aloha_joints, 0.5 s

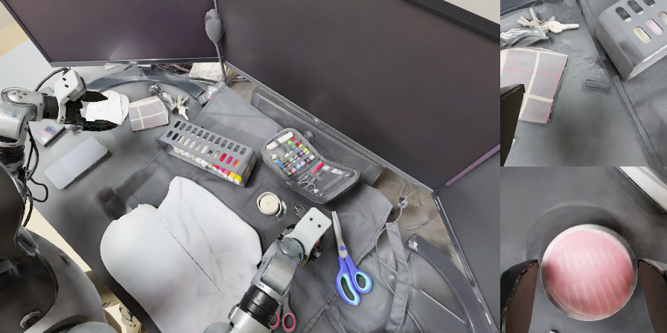R joints -58 -47 24 28 70 53 -15, 401 -241 61, 62 -4 -78, -5 -100 0, 54. L joints -22 55 36 -26 -6 81 -67, 289 282 179, 74 -30 -60, -37 -93 1, 82. Camera 177 -276 781, 33 31 -89, 67 -74 -1
[-0.390, 0.955, 0.628, -0.446, -0.105, 1.415, -1.167, 1.00, -1.014, -0.825, 0.422, 0.485, 1.216, 0.931, -0.267, 0.66]

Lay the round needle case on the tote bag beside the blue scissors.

[-0.390, 0.955, 0.628, -0.446, -0.105, 1.415, -1.167, 1.00, -1.001, -0.793, 0.445, 0.534, 1.162, 0.839, -0.225, 0.59]
